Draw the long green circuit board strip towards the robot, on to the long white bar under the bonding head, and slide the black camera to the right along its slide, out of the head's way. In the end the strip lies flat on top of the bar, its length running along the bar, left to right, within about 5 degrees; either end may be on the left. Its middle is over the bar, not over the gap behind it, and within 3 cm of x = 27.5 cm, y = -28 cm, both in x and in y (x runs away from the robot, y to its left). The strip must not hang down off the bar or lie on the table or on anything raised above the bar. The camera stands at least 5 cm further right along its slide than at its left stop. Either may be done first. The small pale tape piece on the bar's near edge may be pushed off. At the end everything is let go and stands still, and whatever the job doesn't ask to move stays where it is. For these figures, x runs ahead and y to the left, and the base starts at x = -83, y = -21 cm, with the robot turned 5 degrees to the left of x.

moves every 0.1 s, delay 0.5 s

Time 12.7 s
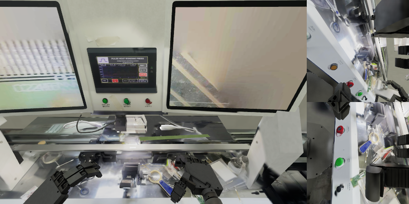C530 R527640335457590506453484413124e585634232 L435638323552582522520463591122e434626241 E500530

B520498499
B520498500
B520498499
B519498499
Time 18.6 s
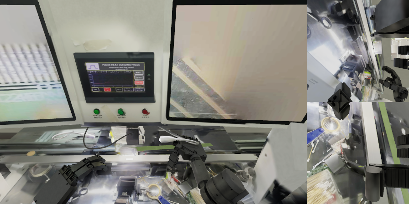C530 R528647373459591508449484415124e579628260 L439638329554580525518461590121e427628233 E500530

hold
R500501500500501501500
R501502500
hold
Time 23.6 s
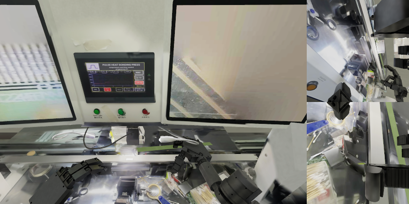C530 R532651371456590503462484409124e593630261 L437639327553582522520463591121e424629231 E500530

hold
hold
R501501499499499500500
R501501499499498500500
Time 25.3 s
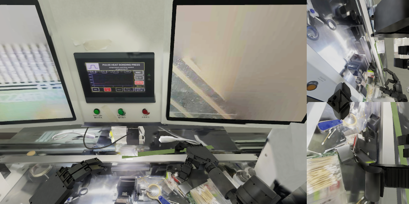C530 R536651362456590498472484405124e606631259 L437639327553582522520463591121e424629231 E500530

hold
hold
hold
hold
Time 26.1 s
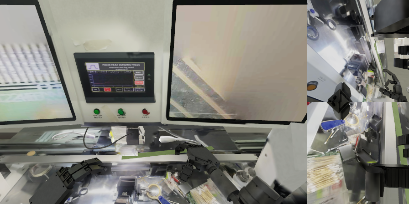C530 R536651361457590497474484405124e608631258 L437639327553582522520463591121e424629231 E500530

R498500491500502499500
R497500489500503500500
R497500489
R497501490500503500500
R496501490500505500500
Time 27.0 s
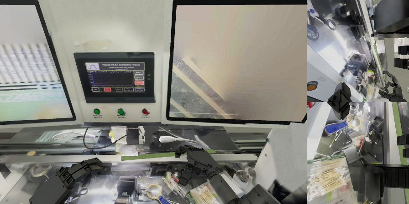C530 R535651356457590499470485406124e604633252 L437639327553582522520463591121e424629231 E500530

R497501493500503500500
R498501496
hold
hold
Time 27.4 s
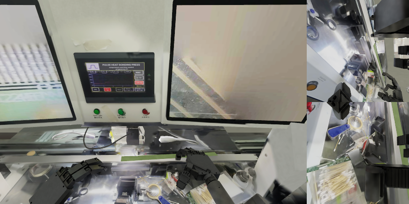C530 R533651351457590502463485409124e596634245 L437639327553582522520463591121e424629231 E500530

hold
hold
R500498503
R499495506
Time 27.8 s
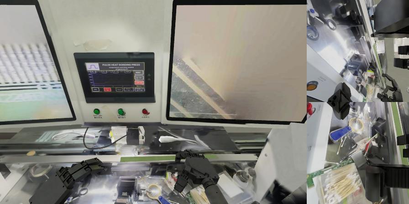C530 R531651349458590504460485410124e591634241 L437639327553582522520463591121e424629231 E500530

R499493508
R499492510
R499493506
R499493502
R500490490500501500500
R500487480
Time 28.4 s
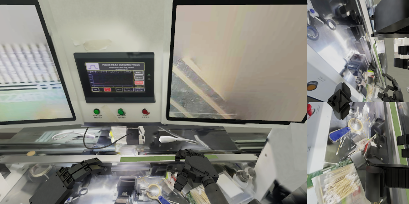C530 R531650350457590503460484410124e591634242 L437639327553582522520463591121e424629231 E500530

R499487473
R500487471
R500490474
R500493479500500501500
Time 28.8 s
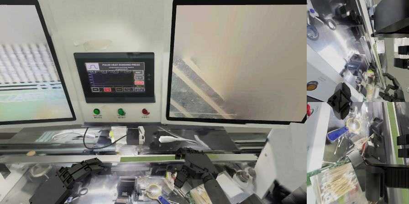C530 R532648351458591503459484410124e591634244 L437639327553582522520463591121e424629231 E500530

R500495488
R500497494
R500499498e495499493
Re495499494
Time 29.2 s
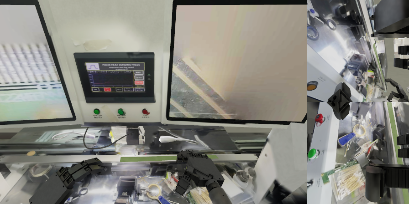C530 R531642341458591503459484410124e590634236 L437639327553582522520463591121e424629231 E500530

hold
hold
hold
hold
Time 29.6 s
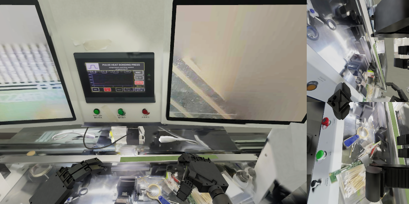C530 R531641336457590503459483410124e590634231 L437639327553582522520463591121e424629231 E500530

hold
hold
hold
hold
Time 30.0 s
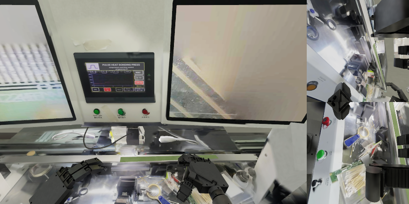C530 R531641335457590503459483410124e589634230 L437639327553582522520463591121e424629231 E500530

hold
hold
hold
hold
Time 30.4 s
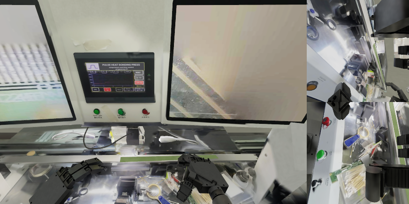C530 R531641335457590503459483410124e589634230 L437639327553582522520463591121e424629231 E500530

hold
hold
hold
hold
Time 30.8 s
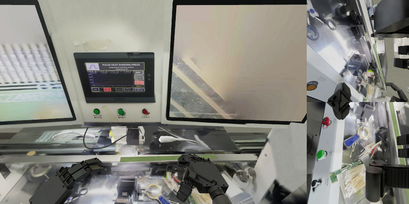C530 R531641335457590503459483410124e589634230 L437639327553582522520463591121e424629231 E500530

done
